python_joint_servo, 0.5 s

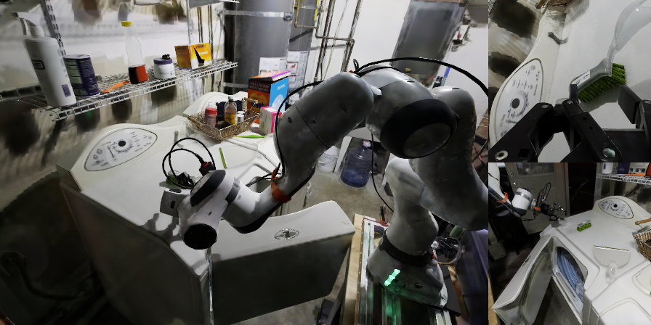R joints 49 32 -22 -108 -79 117 19, 676 135 104, 62 -74 -27, -51 -12 -85, 48. Camera 245 676 601, 34 -78 -52, -90 -43 6
arm.servo_j([0.863, 0.565, -0.385, -1.882, -1.382, 2.041, 0.334])
arm.gripper.move(0.048)

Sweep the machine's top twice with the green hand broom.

arm.servo_j([0.871, 0.568, -0.386, -1.886, -1.382, 2.026, 0.337])
arm.gripper.move(0.047)
